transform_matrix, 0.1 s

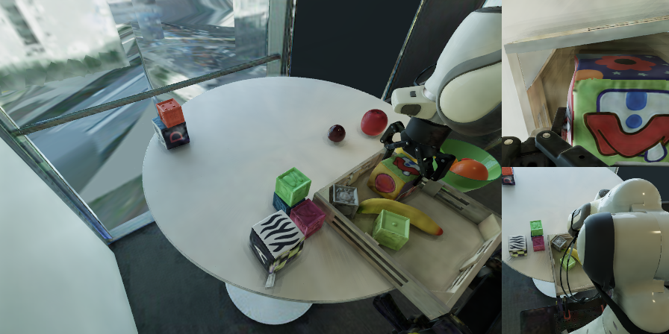R 458 -87 64, 0 0 -100, -99 13 0, 88. Camera 324 438 505, 58 -38 -72, -55 -83 -1
matrix: -0.127 -0.992 -0.002 0.458 -0.992 0.127 0.003 -0.087 -0.003 0.002 -1.000 0.064; gripper: 0.088

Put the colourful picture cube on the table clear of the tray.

matrix: -0.126 -0.992 -0.003 0.458 -0.992 0.126 0.002 -0.088 -0.002 0.003 -1.000 0.061
